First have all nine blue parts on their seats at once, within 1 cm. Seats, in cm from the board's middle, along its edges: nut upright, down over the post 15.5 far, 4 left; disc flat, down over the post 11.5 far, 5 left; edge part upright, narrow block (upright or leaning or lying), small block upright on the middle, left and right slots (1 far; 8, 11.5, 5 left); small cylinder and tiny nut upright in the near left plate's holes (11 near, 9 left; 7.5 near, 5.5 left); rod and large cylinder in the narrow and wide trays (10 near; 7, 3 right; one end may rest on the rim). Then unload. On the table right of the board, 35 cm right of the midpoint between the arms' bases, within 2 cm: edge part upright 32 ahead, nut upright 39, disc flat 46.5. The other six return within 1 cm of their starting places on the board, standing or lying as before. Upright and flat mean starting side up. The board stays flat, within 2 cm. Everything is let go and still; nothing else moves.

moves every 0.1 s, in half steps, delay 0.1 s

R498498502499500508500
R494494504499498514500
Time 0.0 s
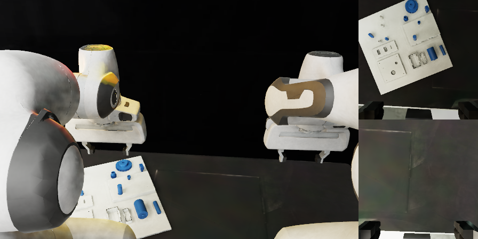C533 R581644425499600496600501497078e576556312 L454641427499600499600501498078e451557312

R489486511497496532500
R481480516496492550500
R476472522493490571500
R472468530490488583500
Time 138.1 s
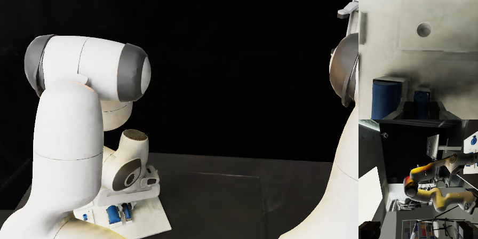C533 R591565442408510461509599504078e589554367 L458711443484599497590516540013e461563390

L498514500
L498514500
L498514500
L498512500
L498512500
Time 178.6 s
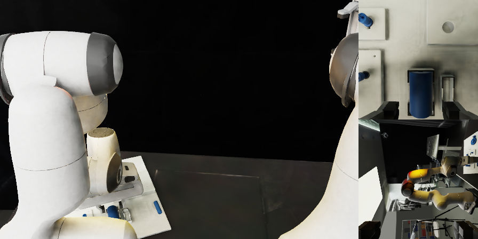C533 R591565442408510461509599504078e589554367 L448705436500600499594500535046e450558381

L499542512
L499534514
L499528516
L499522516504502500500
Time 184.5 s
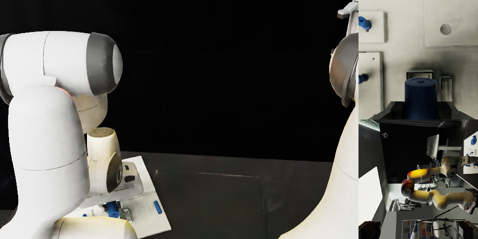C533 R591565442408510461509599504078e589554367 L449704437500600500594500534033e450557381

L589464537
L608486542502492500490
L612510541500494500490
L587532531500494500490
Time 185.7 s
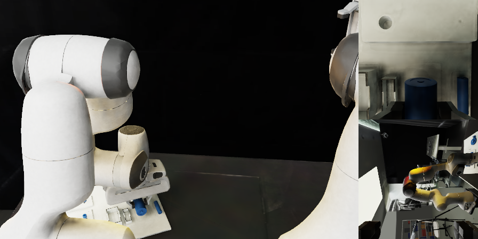C533 R591565442408510461509599504078e589554367 L469708444502600498594499535033e457561388

L503524510
L503524512
L503522512
L503520512
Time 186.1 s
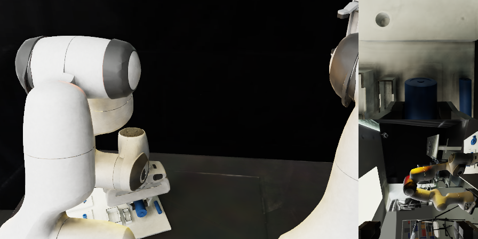C533 R591565442408510461509599504078e589554367 L469710444502600498594499535033e457562390

L501520512504498504490
L501518510504498504490
L501518510504498504490
L503516510
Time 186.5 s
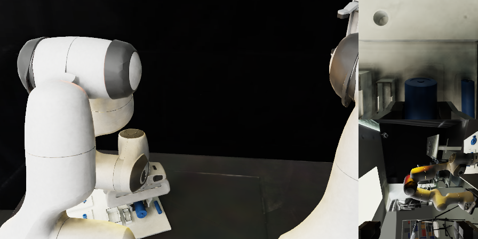C533 R591565442408510461509599504078e589554367 L469711444502600498594499535033e457563391

L503514512
L503512512
L503512512
L503510508
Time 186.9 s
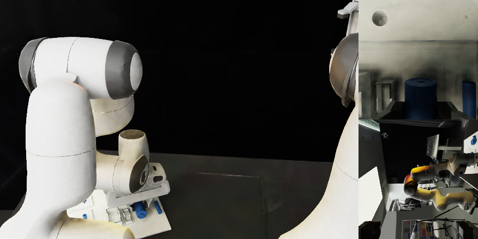C533 R591565442408510461509599504078e589554367 L468712445501600499594499535033e457564392

L502508506
L502504502
hold
hold
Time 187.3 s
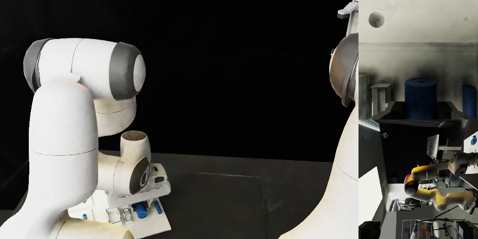C533 R591565442408510461509599504078e589554367 L469713446500600500593500536033e458565393

hold
L500502500
L500504500
L500506500
L500508500
L500508500
L500508500
L500508500
L500508500
L500508500
L500508500
L500508500
L500508500
L500508500
L500508500
L500508500
L500508500
L500508500
L500508500500500500514
L500508500500500500513
L500508500500500500511
hold
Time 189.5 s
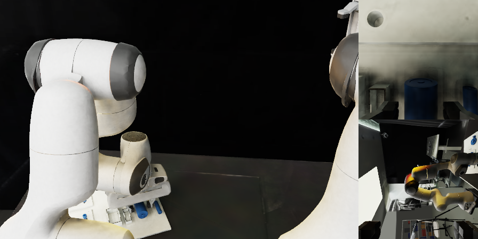C533 R591565442408510461509599504078e589554367 L469714446500600500593500536047e459565394

L498496500
L498490498
L498488498
L498488498
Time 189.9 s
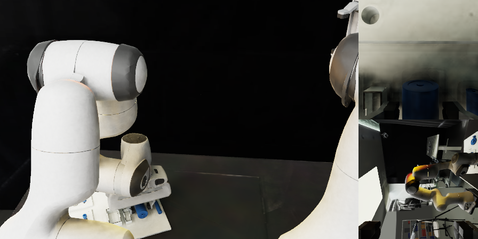C533 R591565442408510461509599504078e589554367 L469715446500600500593500536045e459566395

L498488498
L498488498
L498490498
L500490496
L500492494
L501492492
L501494490
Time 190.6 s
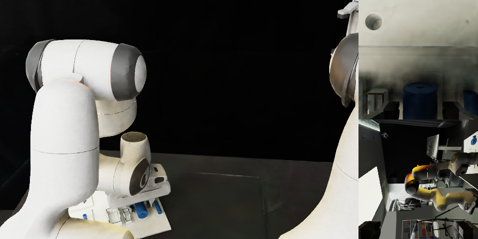C533 R591565442408510461509599504078e589554367 L469714447500600501593499536045e459566394

L501494492
L502478494
L502462494
L502440496
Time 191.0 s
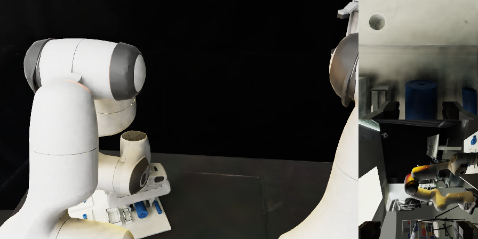C533 R591565442408510461509599504078e589554367 L469712446500600500593500536045e458564392

L502422494
L493412489
L487410483
L451406466
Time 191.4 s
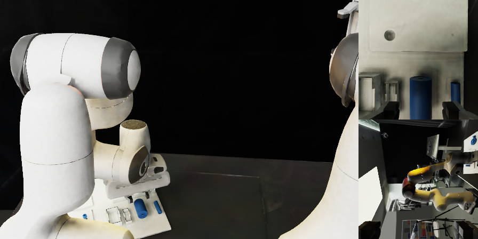C533 R591565442408510461509599504078e589554367 L468702447499600500593501536045e457559383

L418402450
L374418432
L345434418
L332472409
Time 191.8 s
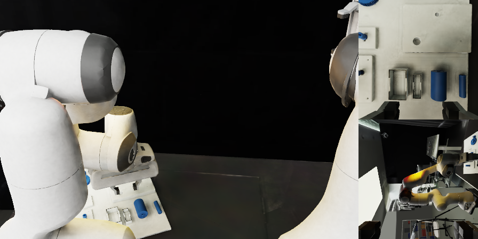C533 R591565442408510461509599504078e589554367 L456689441498600500593502537045e453552367

L330502407
L355540419
L375564436
L413574459502506500500
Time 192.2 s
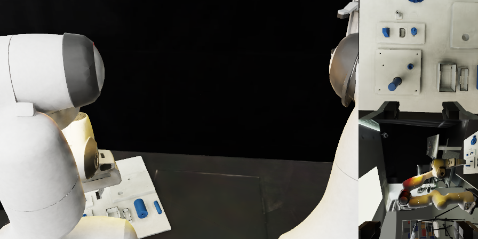C533 R591565442408510461509599504078e589554367 L432688428501600500592500538045e448550356

L438582477500506502500
L463566493
L478550502
L483532507
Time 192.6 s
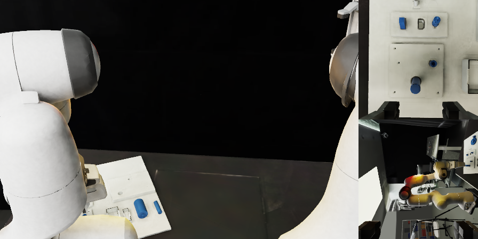C533 R591565442408510461509599504078e589554367 L424696422500600500593499537045e445551363

L485518513
L485512515
L487512513
L489514511
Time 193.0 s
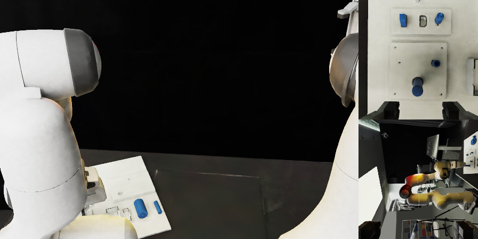C533 R591565442408510461509599504078e589554367 L423697423500600500593500537045e444552366

L492514507
L496510504
L498506502
hold
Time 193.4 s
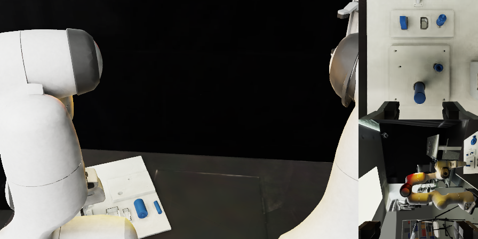C533 R591565442408510461509599504078e589554367 L422699424500600500593500536045e444553369

hold
L500494498
L500494498
L502494498
